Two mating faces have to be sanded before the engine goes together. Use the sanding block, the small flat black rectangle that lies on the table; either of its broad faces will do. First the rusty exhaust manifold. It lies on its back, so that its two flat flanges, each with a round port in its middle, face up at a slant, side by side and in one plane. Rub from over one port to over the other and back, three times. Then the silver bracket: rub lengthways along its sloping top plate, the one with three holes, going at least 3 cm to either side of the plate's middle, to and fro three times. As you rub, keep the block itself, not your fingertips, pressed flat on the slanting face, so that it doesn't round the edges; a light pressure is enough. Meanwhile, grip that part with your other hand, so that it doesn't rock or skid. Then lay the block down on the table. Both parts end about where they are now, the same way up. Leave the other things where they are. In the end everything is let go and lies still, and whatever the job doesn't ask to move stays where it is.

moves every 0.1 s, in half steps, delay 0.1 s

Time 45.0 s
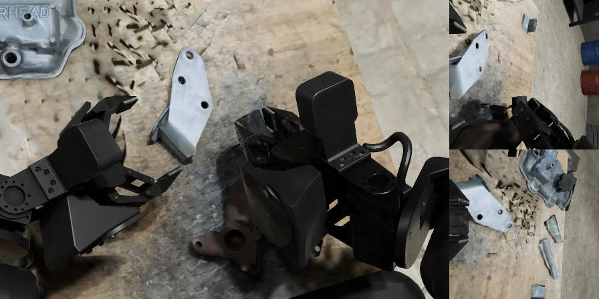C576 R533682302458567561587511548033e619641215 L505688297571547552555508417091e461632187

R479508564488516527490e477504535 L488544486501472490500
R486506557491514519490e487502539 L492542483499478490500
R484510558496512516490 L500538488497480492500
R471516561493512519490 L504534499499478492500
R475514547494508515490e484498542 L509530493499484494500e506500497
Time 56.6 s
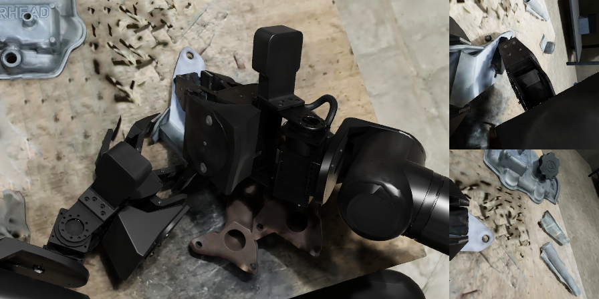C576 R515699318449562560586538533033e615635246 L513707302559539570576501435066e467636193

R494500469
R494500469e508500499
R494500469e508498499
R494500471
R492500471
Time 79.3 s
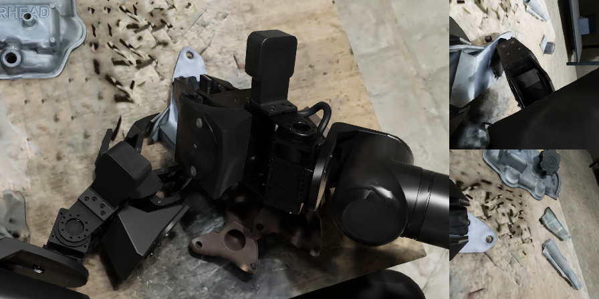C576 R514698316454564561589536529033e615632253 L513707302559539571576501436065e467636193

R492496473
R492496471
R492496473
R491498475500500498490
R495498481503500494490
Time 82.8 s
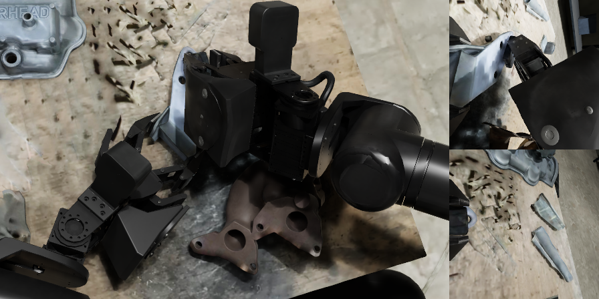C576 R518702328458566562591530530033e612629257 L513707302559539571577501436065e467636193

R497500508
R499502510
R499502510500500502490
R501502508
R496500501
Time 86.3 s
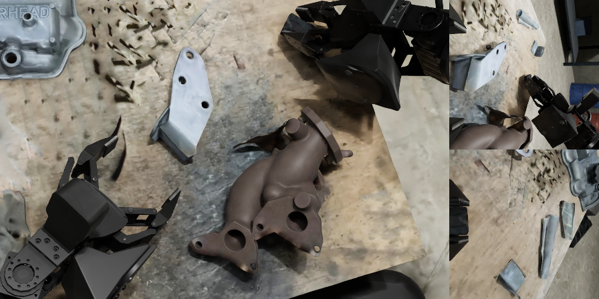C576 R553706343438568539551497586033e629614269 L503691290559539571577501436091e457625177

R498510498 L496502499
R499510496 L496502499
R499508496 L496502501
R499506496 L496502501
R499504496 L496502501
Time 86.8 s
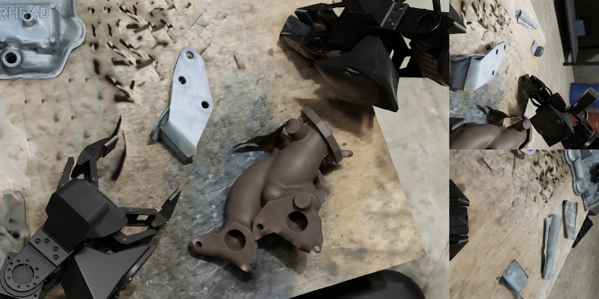C576 R553707343438568539551497586033e628615269 L503691290559539571577501436091e457625177

L496502501
L496502501
L496502499
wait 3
R500500500500500500525
R500502500500500500525
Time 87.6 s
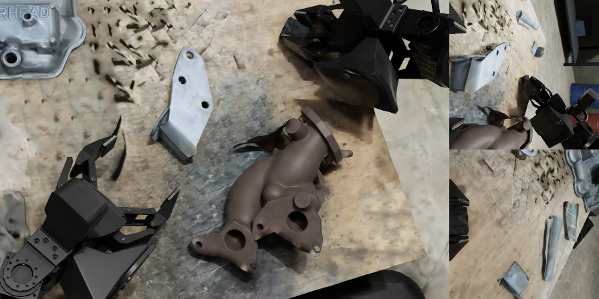C576 R552707342437568539550497586034e628615269 L503691290559539571577501436091e456625177

R500502500500500500522
R500502500500500500507
R508482497
R515464492
R528442490
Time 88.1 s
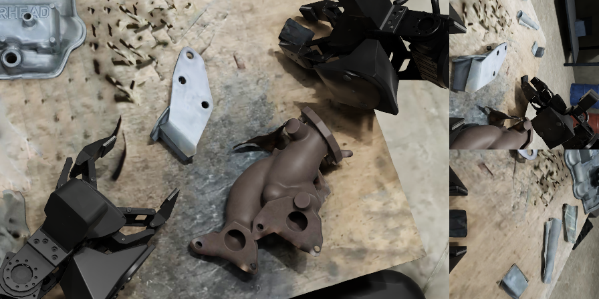C576 R553706341437568538550498587056e630614268 L503691290559539571577501436091e456625177

R532428486
R528428488
R521436491
R515450496
R514462498
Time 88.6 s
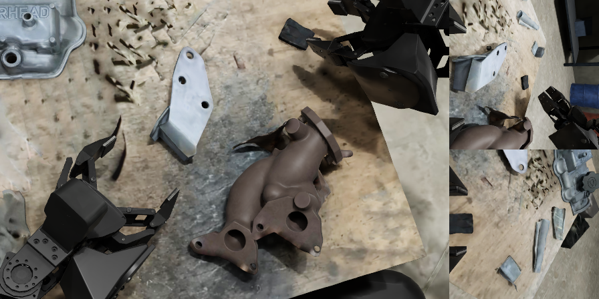C576 R559691337437568538550498587056e644606267 L503691290559539571577501436091e456625177

R510478501
R506490503
R503496505e503506494
R503498505
hold
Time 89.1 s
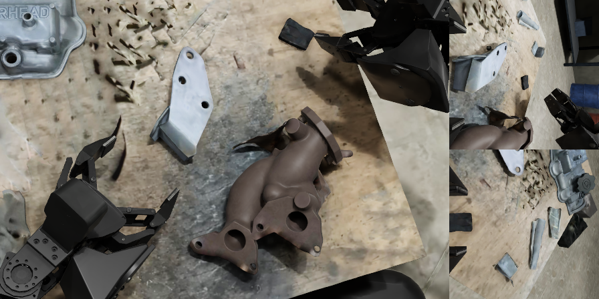C576 R560688338437568538550497587056e647604266 L503691290559539571577501436091e456625177

hold
hold
hold
hold
hold
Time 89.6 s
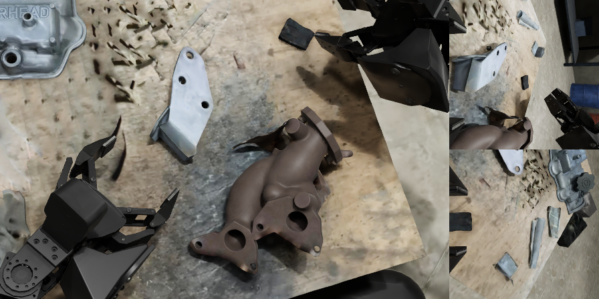C576 R560688338437568538550497587056e647605266 L503691290559539571577501436091e456625177

hold
hold
hold
hold
hold
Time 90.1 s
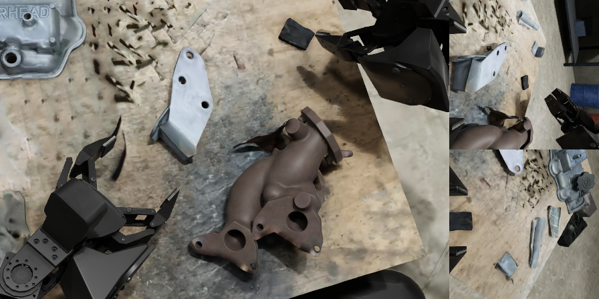C576 R560688338437568539550497586056e647605266 L503691290559539571577501436091e456625177

hold
hold
hold
hold
hold
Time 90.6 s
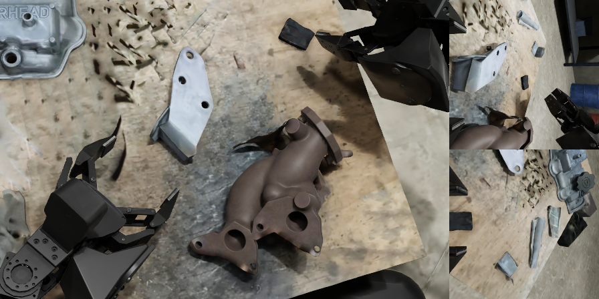C576 R560688338437568539550497586056e647605266 L503691290559539571577501436091e456625177

done
